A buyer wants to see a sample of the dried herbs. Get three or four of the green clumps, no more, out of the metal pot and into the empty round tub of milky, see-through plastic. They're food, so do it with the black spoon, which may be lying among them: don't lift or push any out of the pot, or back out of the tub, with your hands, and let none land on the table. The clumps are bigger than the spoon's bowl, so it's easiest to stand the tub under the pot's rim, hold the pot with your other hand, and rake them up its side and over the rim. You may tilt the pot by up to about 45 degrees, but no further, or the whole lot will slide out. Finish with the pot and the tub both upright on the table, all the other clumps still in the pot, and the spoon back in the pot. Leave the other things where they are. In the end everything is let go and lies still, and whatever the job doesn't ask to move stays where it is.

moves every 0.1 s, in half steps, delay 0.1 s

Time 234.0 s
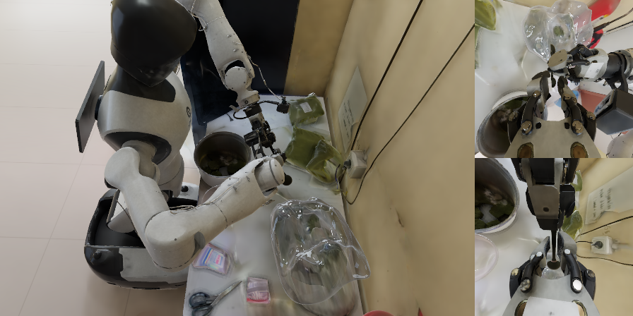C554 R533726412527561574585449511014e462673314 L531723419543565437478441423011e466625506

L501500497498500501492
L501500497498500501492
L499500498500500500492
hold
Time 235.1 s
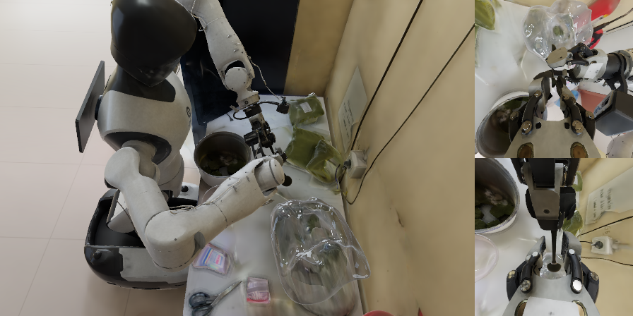C554 R533726412527561575586449511034e462673314 L531723418543565437478440423008e466625506

hold
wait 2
R496484481
R488470463
R484454444
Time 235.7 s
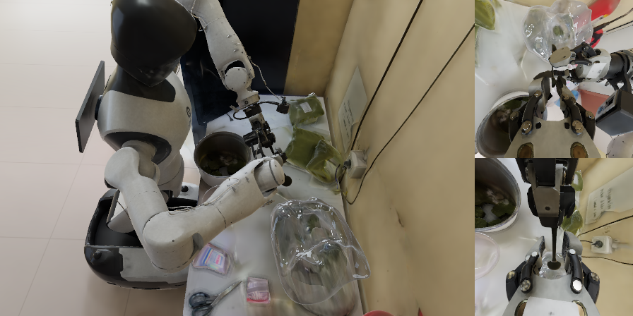C554 R532724409526561574586449511034e458673312 L531723418543565437478440423008e466625506

R481446435
R481440430
R480440429
R490464458
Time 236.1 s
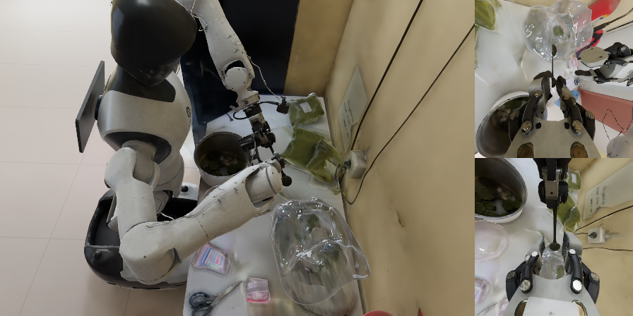C554 R527713395526562574586450512034e449674307 L531723418543565437478440423008e466625506

R500486488
R500498500
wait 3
Le501500502
L500500500501502497492e501500502
L500500500501506495492e501500502
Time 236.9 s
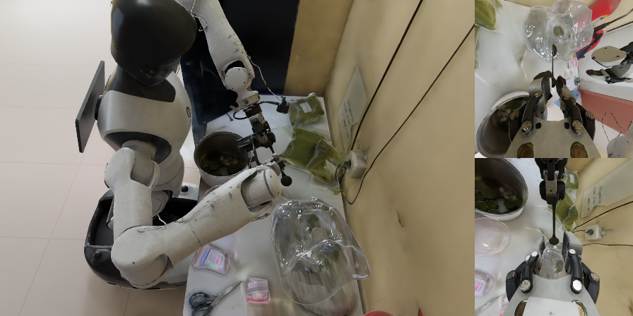C554 R527711394527561574586449511034e446675306 L531723419543565437477441423008e466625506

L497502499505508493493e500500500
L497504502507510492493e500500500
L496504500508514491493e500500500
L496504500511516487493e500500500
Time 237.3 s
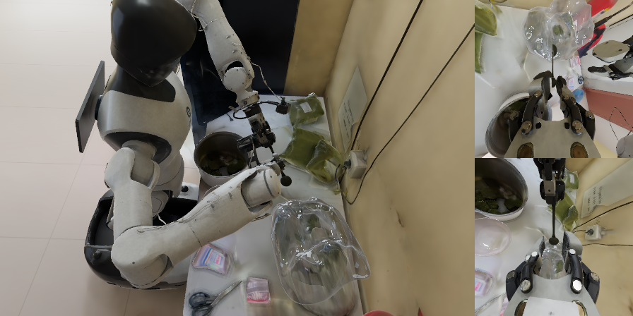C554 R527711394527561574586449511034e446675306 L531723419542565437469445422008e466625506

L499504503512516484493e500500500
L497504502513518483493e500500500
L495506503515522482493e500500500
L497506502517524481493e500500500
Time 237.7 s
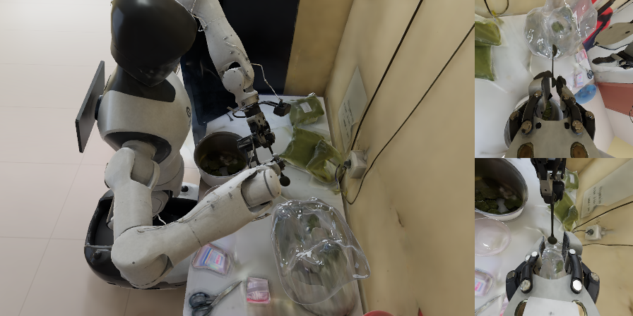C554 R527711394527561574586449511034e446675306 L531724419542566438450459423008e466625506

L498504504516524479493e499500498
L499504503517524477493e499500498
L498506504518526476493e499500498
L498506504520528475493e500500500
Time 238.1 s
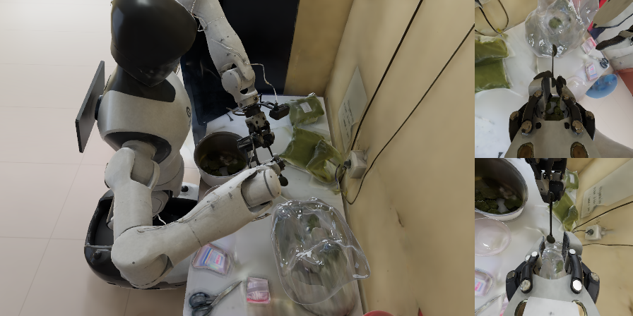C554 R527711394527561574586449511034e446675306 L531724420541567439434476429008e466625506

L500504504520530475493e500500500
L500504504522530474493e499500498
L503504505521530472493e499500498
L503502505522532469493e499500498
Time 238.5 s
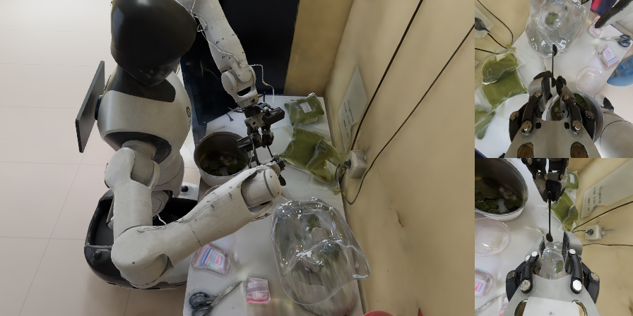C554 R527711394527561574586449511034e446675306 L532724421541569441416505447008e466625506

L505502504522532469493e499500498
L505502504522532469493e499500498
L505502504522534469493e499500498
L505500504523534468493e499500498
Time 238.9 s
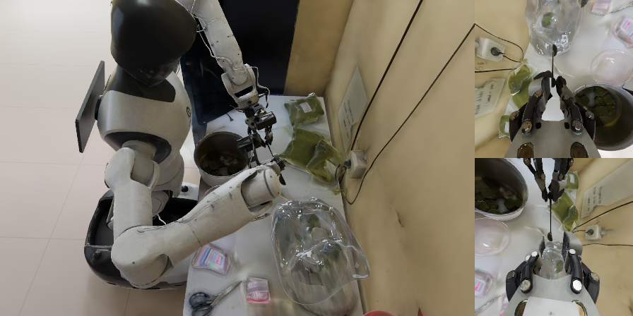C554 R527711394527561574586449511034e446675306 L533723421543569441410533472008e466625505

L506498503523534468493e499500498
L505498501522534469493e499500498
L506496499521534468493e499500498
L508494498521534468493e499500498
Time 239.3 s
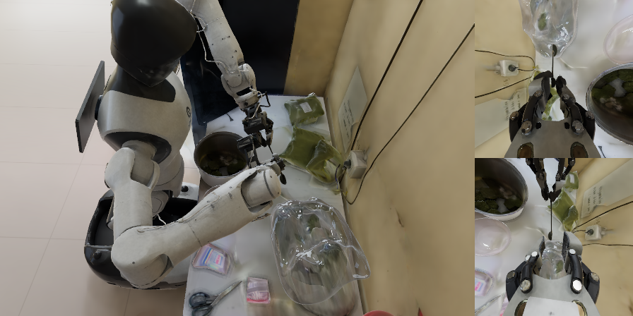C554 R527711394527561574586449511034e446675306 L533722420544568442415553499008e465625505

L506496499521534468493e499500498
L505494497521534468493e499500498
L503494498520532470493e500500500
L502494496518532471493e499500498
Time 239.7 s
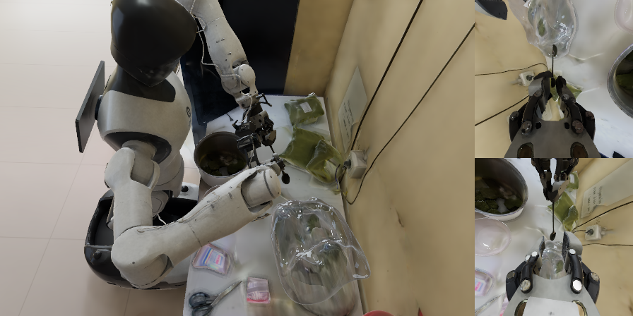C554 R527711394527561574586449511034e446675306 L534721418545567441437571531008e465625505

L503494494517532470493e499500498
L501494493517532470493e499500498
L499496494516530472493e500500500
L499496494517528474493e500500500
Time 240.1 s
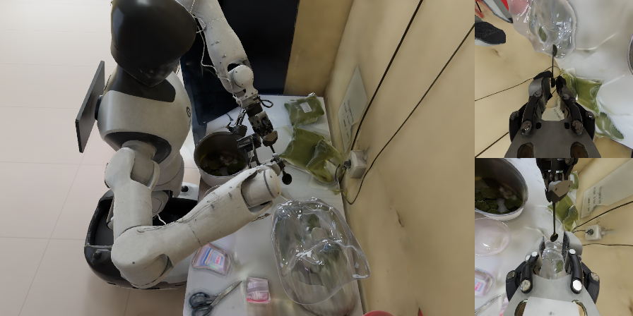C554 R527711394527561574586449511034e446675306 L533719416545564438460576551008e465625505

L499494494516528475493e499500498
L498494492514528476493e499500498
L498496492513526479493e499500498
L496498493513524479493e499500498
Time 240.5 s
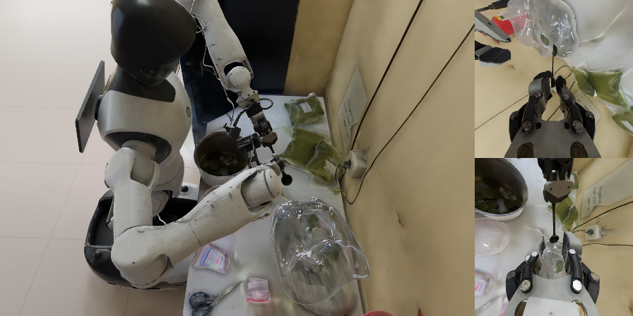C554 R527711394527561574586449511034e446675306 L531718414544563436490574566008e465625505

L499496494511522480493e500500500
L496496493511520482493e500500500
L496498493510520485493e500500500
L496498493508518486493e500500500
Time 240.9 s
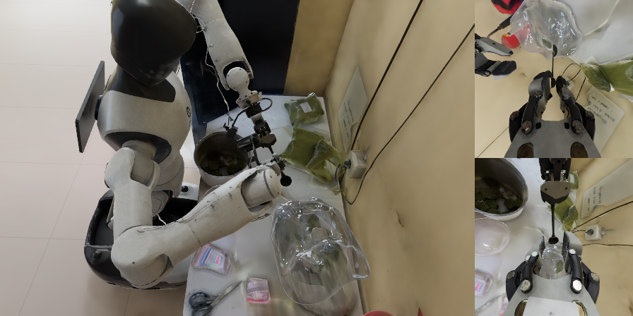C554 R527711394527561574586449511034e446675306 L530718413542563435510568573008e465625505

L497496495506514487493e500500500
L498498497506512490493e499500498
L496500498505510493493e499500498
L499500498503506494493e500500500
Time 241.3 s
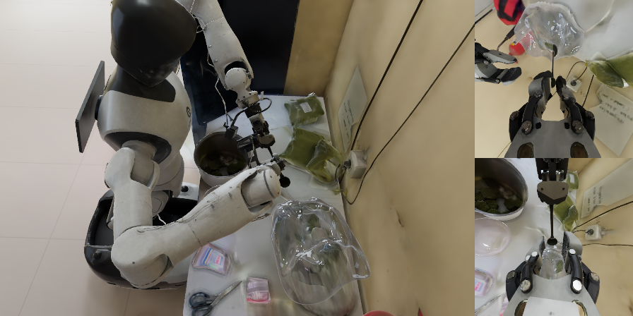C554 R527711394527561574586449511034e446675306 L528718412541563434522564574008e465625505

L499498498502504496493e500500500
Le500500500
hold
hold
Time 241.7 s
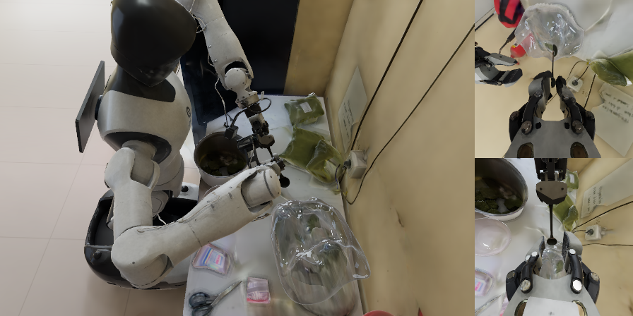C554 R527711394527561574586449511034e447675306 L528718412541563434524563574008e465625505

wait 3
R503520521
R506538543
R500550553500496504500
R500546548500496504500
R501534534
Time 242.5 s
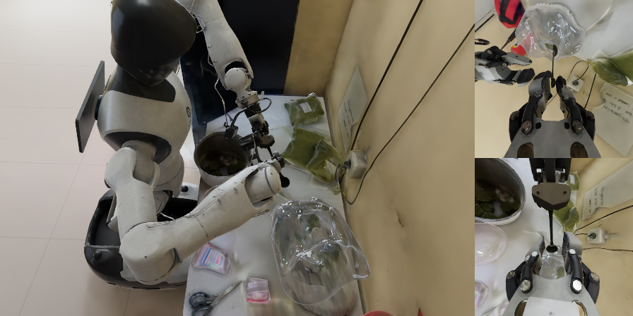C554 R529718402527560575586450510034e451674308 L528718412541563434524563574008e465625505

R500526528
R500522528e522484515
R498520524e520484514
R499516519
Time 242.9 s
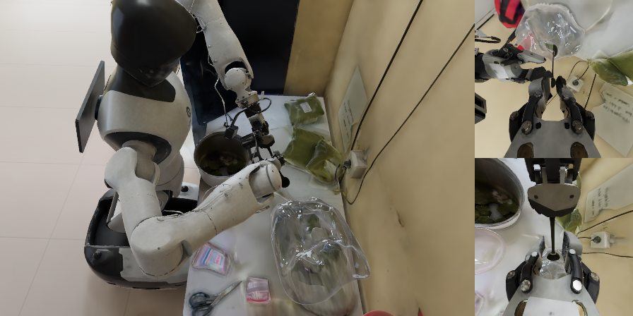C554 R530723406526561575586450510034e456672311 L528718412541563434524563574008e465625505

R501512518
R500514516
R500508509
R500508509
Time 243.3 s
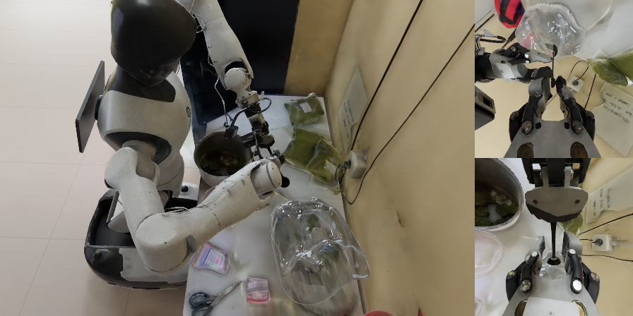C554 R530724409526561575586450511034e458671312 L528718412541563434524563574008e465625505

R501508511
R501510513
R502510512
R500506509501500502466
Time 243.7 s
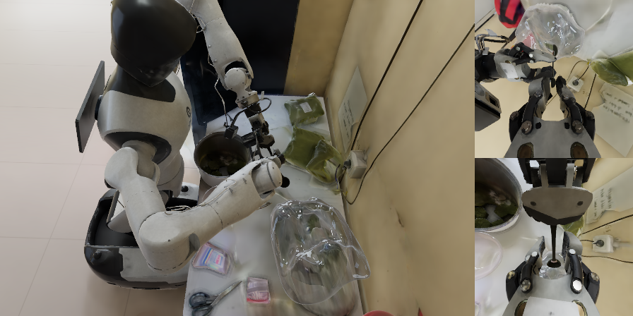C554 R531726410526561575586450510034e459671313 L528718412541563434524563574008e465625505

R499502505501500502466
R499500503500500500480
R499500503500500500487
R499500503500500500487
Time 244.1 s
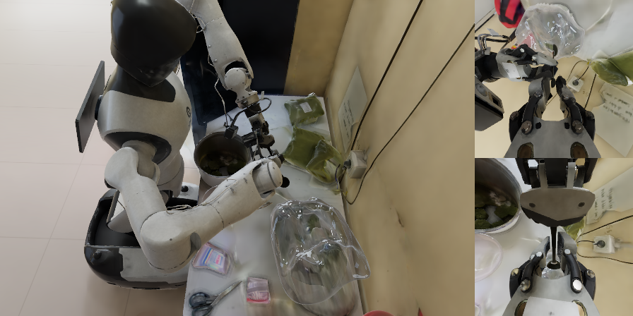C554 R531726411526561575586451510014e460671313 L528718412541563434524562574008e465625505

R499500503500500500487
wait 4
L500500500500500500517
L500500500500500500517
L500500500500500500513
hold
hold
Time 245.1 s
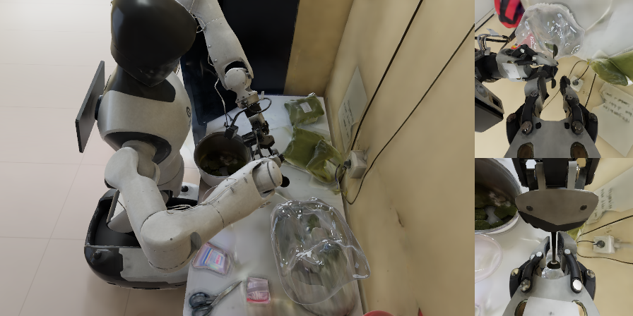C554 R531726411526561575586451510014e460671313 L528718412541563434524563574023e464625505

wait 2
L488484519
L477466536
R503516485499500503490 L475456544500500500530
R507530468498500504490 L475456544499500498530
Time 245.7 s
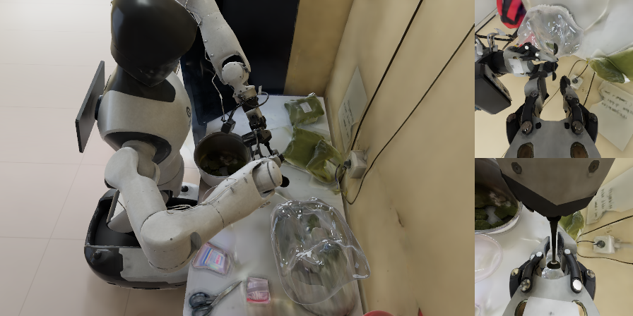C554 R530727411525561575587451511014e459671313 L524712417540563433524563574035e459623510

R481524463496506514490 L486474529499498498519
R447510472494510522490 L497494511
R450500485496506516490 L499504503
R449496488496504516490 L499504503
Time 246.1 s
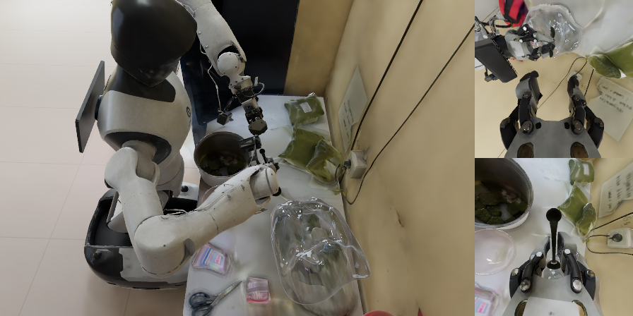C554 R523731405520566572592462509014e455672310 L522709420541562433525563574053e453622515

R439498482494508522490 L499502503
R443496484494506517490
R443498484496506516490
R441498485495508519490
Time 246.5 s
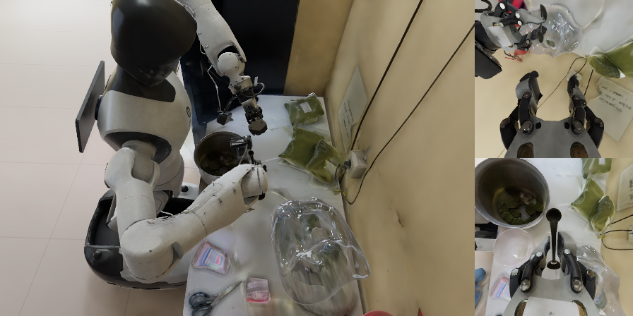C554 R511731402513572568597477506014e449672308 L522709421541562433524563574053e453622515

R445498488495506519490e469494490
R470496492498504508490
R477498492497504506490
R473498493499504510490
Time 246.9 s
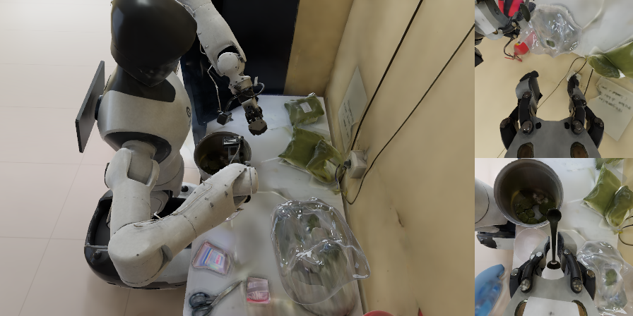C554 R502731401508575566599488503014e444672306 L522709421541562433524563574053e453622515

R474498492498502508490
R480498493497502506490
R484498496499502505490
R488498495500502504490
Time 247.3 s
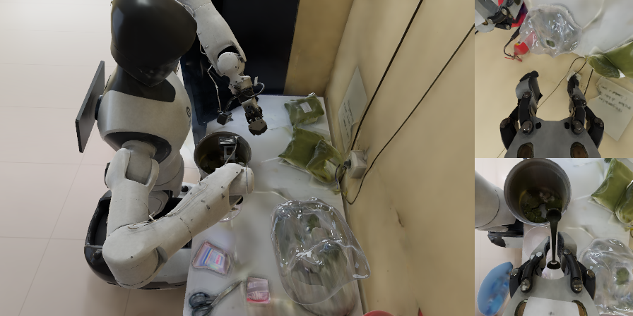C554 R497730400504576564600493502014e441672305 L522709421541562434524563574053e453622515

R491498496499502503490
R491498496499502503490
R492500498
R492500498499502503490
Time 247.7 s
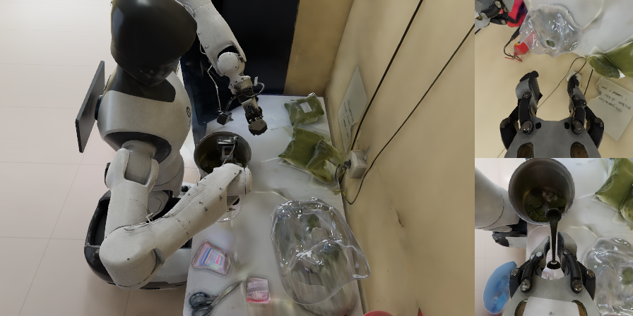C554 R495730399503577564600496501014e440673305 L522709421541562434524563574053e453622515

R491500496499502503490
R496498498
hold
hold
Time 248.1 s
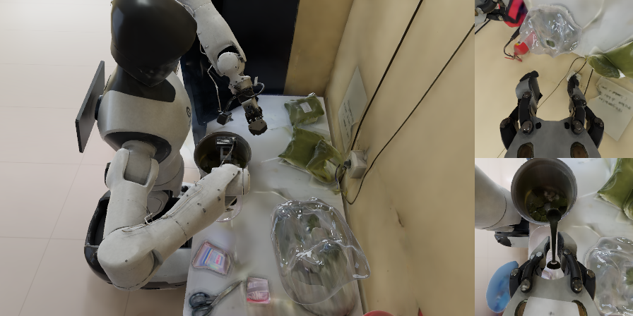C554 R494730399502577564600497500014e439673304 L522709421541562434524563574053e453622515

hold
L503502501e502500499
L508502502499494503500e503500498
L515502505496488505500e505500497
L523504508495484507500e509502495
L530508513494478510500e511502491
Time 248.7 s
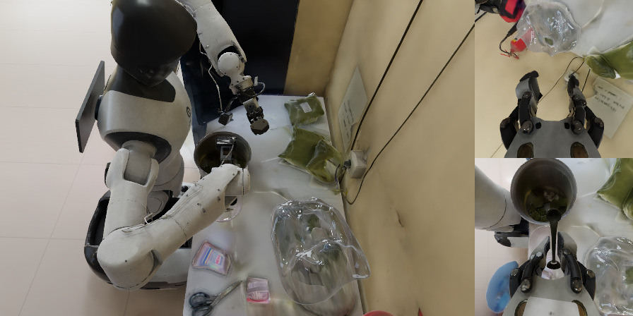C554 R494730399502577564600497500014e439673304 L525709422544563435516565574053e454622514

L538510518494472510500e513502490
L540516521494470513500e516504491
L540520526493466516500e519504489
L542524534494460517500e518504487
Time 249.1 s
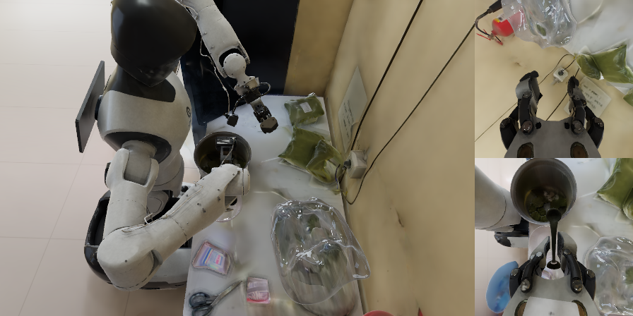C554 R494730399502577564600497500014e439673304 L533711426550564442496569572053e456622513

L540530537495458519500e520506486
L534536540494458522500e522506485
L530542545495456524500e522508485
L525546548496454525500e523508484
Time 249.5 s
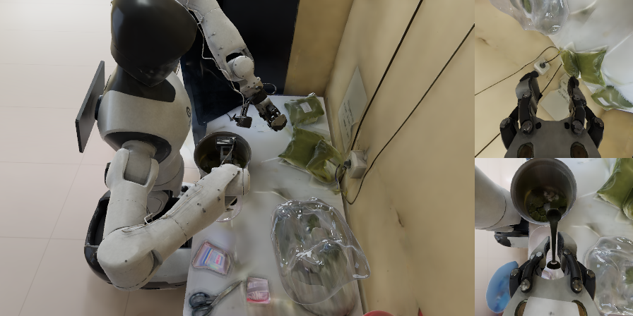C554 R494730399502577564600497500014e439673304 L543719437557571458459569560053e461624510

L516550548495452528500e523510484
L504552548498452529500e523510484
L496554546499454531500e523510484
L486556540497456532500e525512483
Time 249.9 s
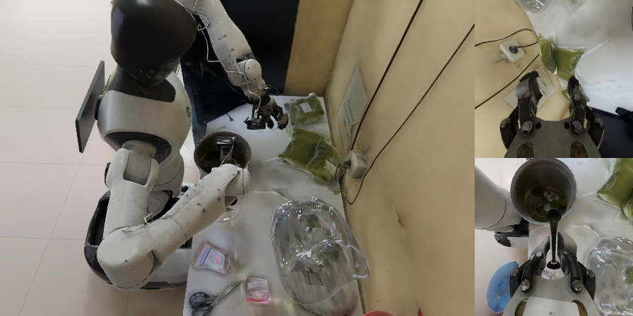C554 R494730399502577564600497500014e439673304 L545731448551582475426557537053e465625507

L478556538498456533500e525512483
L468554532499458535500e525514483
L463550524499460535500e523514484
L458546515497462536500e523514484
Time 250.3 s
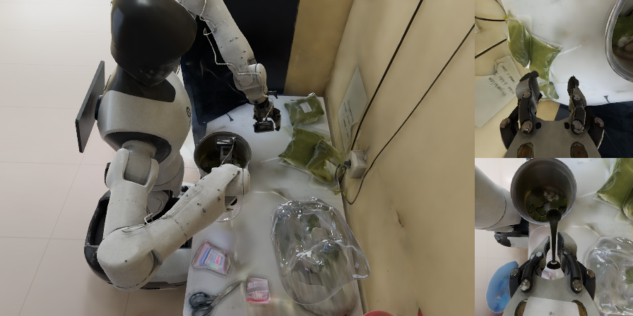C554 R494730399502577564600497500014e439673304 L538743457534593488407535508053e470628504

L454542508496466534500e521514484
L454536503495468532500e519514485
L452530497497470532500e520514486
L454524492497474532500e520514486
